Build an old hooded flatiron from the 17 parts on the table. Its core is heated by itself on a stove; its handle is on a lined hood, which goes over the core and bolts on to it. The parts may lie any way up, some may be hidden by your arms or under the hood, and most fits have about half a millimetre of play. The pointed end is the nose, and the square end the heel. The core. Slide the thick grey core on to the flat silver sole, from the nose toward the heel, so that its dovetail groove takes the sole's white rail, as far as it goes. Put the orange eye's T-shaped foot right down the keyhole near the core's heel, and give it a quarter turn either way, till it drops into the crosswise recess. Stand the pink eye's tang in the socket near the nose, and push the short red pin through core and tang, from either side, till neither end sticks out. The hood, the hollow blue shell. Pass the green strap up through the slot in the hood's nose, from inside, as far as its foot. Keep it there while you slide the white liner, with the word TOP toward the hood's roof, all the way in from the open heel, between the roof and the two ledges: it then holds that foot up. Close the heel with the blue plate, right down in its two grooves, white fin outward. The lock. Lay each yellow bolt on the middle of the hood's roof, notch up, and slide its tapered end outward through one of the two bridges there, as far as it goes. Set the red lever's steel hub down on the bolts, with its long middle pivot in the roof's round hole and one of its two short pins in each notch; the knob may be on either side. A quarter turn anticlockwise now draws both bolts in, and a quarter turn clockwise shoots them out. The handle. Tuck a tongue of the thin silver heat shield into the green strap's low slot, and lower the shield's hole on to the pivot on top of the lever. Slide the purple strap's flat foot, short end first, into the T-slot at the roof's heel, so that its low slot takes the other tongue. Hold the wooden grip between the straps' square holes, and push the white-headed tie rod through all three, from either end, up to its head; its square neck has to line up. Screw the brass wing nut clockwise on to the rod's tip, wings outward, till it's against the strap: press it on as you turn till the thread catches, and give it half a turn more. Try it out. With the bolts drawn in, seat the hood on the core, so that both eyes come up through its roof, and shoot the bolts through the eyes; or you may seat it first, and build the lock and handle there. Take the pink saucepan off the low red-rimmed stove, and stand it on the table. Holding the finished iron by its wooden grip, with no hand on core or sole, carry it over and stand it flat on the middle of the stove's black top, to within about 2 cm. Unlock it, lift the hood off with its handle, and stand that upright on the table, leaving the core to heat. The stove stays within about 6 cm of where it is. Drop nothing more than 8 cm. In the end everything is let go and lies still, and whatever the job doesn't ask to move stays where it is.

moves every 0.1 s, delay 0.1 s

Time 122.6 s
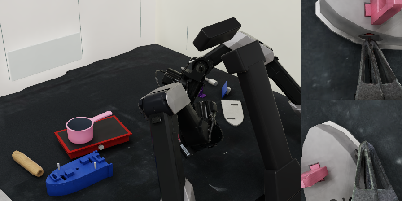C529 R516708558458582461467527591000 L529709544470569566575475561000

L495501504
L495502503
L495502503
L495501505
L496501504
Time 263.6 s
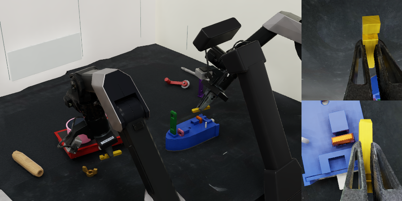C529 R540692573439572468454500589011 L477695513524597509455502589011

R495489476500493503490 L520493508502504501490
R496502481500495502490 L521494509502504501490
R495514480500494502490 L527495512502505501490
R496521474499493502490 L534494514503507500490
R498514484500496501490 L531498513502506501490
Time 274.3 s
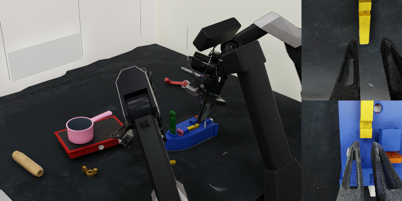C529 R542695563468592477439499579015 L509701525525597505478501597025

R501511502501500498485
R500515501
R501516500
R501511501
R502505501
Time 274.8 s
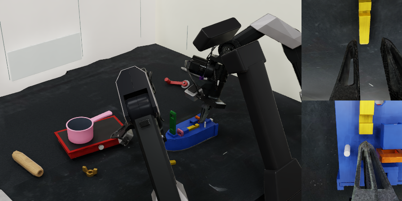C529 R542699564471593479439499579000 L509701525525597505478501597025

R496502497
R490501494
R492502495
R492501495
R492501494
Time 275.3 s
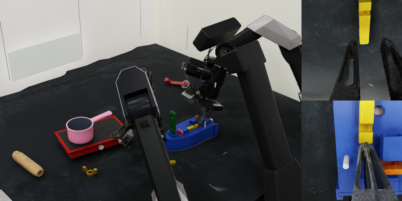C529 R540699562471593479439499579000 L509701525525597505478501597025

R491501494
R495502496
R496502497
R495501496
R494501495
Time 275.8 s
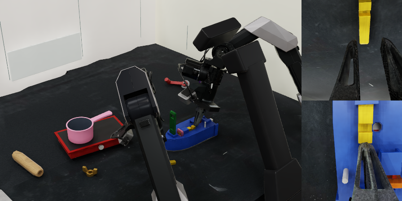C529 R537699560471593479439499579000 L509701525525597505478501597025

R494501494
R496502496
R498502498
R498501499
R498500499
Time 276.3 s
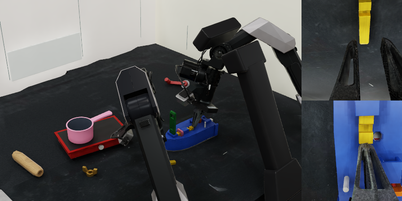C529 R536700559472594479439499579000 L509701525525597505478501597025

R498500499
hold
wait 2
R500493500500500500530
R502485502500500500530
R503480502500500501520
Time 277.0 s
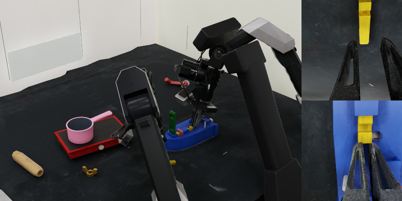C529 R535699559472594479439499579018 L509701525525597505478501597025

R505480504
R504486504
R502493504
R503498503
R503499503
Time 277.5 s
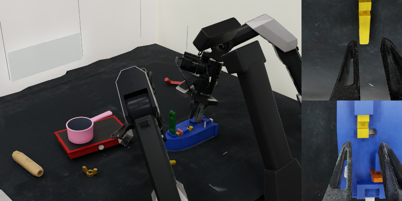C529 R535693559471593478439499579029 L509701525525597505478501597025

R504499503
R504499503
R503500503
R502500502
hold
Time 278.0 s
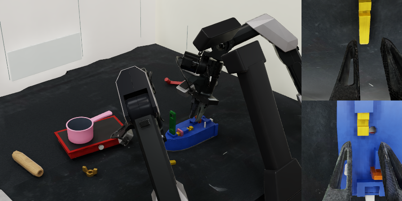C529 R536692559471593479439499579029 L509701525525597505478501597025

hold
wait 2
L494499500502505503540
L487496501503509505540
R506488505500501500505 L480492502505511508540
R511477510501502499505 L475491504507512510535
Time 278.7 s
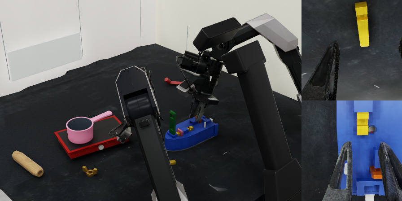C529 R537692559473594479439500579031 L506700526520598506490496599071

R512466513501504500500 L478491503507511508523
R511462512500504502500 L481491503506509507509
R512463510500504502500 L482492502506509507500
R505466499501509500500 L480492503506511508500
R498469488502513499500 L477491502506513509500
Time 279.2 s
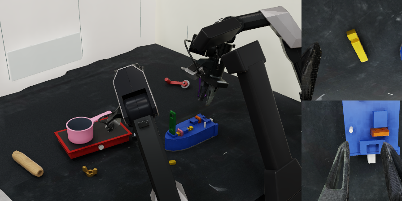C529 R543678564473595482445500584033 L497697527510599513510486598093

R486485474501510500500 L479492501506511508500
R479503468500509499500 L481492501506509507500
R477514465500509497500 L483492500505509507500
R485512475501504497500 L489496499502504505500
R485514477501502498500 L490496500503504504500
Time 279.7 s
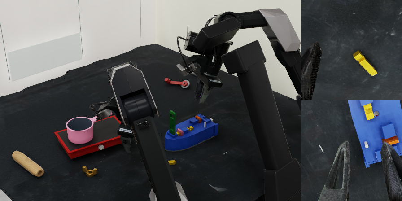C529 R537674553472596490464499593033 L488693529501598522532479592093

R482517476501505499500 L487496501504508505500
R478520470500506499500 L484494500504509506500
R479526470500504498500 L485493500505509506500
R479529472500502498500 L485494501505509506500
R480530474501502498500 L484494500505509506500
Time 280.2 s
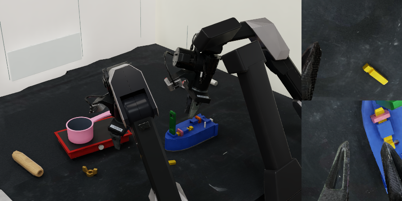C529 R529681543473596494473499596033 L481691530496596529548477585093

R487520483 L490496500503505504500
R487521482 L491496499503505504500
R483524481500502499500 L488496500503508505500
R480529477 L484494500504509506500
R488523482 L490496500503505504500
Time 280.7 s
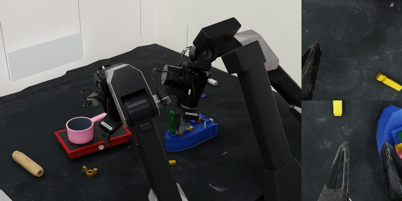C529 R520692535474596495477498597033 L475688531492593536563476574093

R489524482500501499500 L490496500503505504500
R485525481 L488495500504508505500
R482529478500501499500 L484494501505509506500
R489523483 L481492501506511508500
R496514490 L478491501506513509500
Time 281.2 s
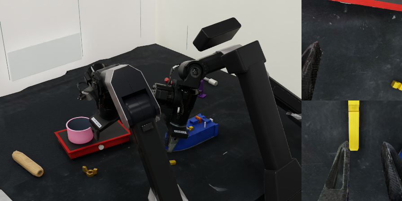C529 R514701528474596496479499598033 L469685532490589544575477562093

R500505495 L477491501506513509500
R499500498 L476491502507513509500
L475490503508514510500
L475490502507514510500
L476490502507513510500
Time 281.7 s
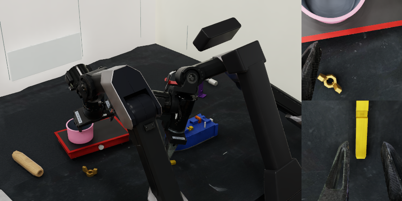C529 R513704527476597496478498598033 L457680533491580559593486534093

L475491503507513509500
L476495503506514509500
L477497503505513509500
L485501502503507505500
L491506505501503502500
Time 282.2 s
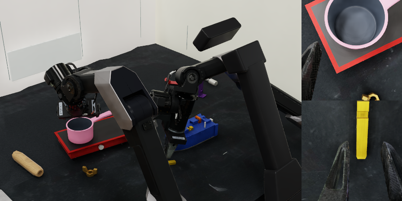C529 R513704527475597496478499598033 L447675535493572569599498512093

L495509509
L495510510501502500500
L496510508501502500500
L497509507500502500500
L497507507500502501500
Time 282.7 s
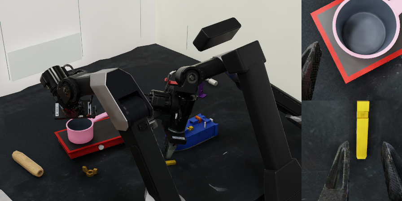C529 R513704527475597496478499598033 L445678538494571570600499509093

L498507507
L498508507501502500500
L498506505
L499505502
L499503501
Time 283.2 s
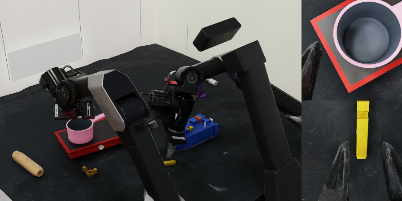C529 R513704527475597496478499598033 L445680540495570571600500507093

hold
L500502501
L500502501
hold
hold
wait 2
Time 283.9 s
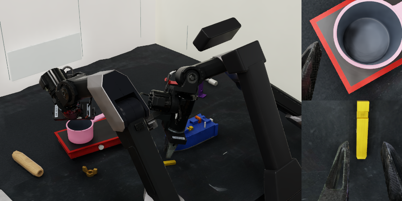C529 R513704527475597496478499598033 L444680541495570571600500507093

hold
L501512501499499500500
L503524501499498500500
L504523498498498499500
R501509501 L503520501498498498500
R502516501 L501516505
R506516503 L502515505
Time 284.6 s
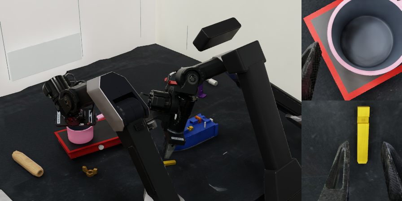C529 R513706526474596496478499598033 L445687543493569572600501508093

R504513503 L501516504
R500509503 L499512506
R499509503 L499510506
R500509502 L498508506
R501508502 L498505504
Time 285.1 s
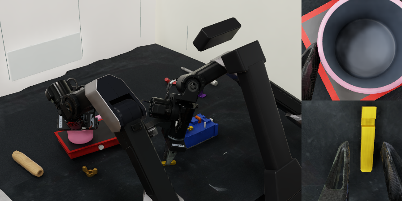C529 R513710526474596496479499598033 L445692545494570571600500508093

R501508501 L498505504
R501508502 L499506504
R501508502 L499507505
R501507502501499499466 L499505502500499500474
R501505501500499499466 L499503500500499500474
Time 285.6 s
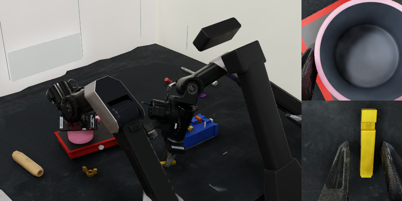C529 R513711526474596496478498598026 L445694548494570571600500508089

R501504502500500499481 L500501499499499500484
R502504502500500499489 L500501499499499500484
R501503502500500499489 L500501499499499500484
R502503502500500499489
R501503502
